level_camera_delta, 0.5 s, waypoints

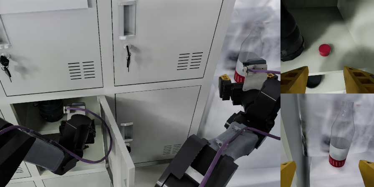R 314 618 629, 3 13 99, 99 -15 -1, 93. L -171 846 627, -6 43 90, 100 -1 7, 50. Camera 1112, 3 74 67, 100 -3 0

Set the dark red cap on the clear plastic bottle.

R531474502527499503500 L501501501500501501499
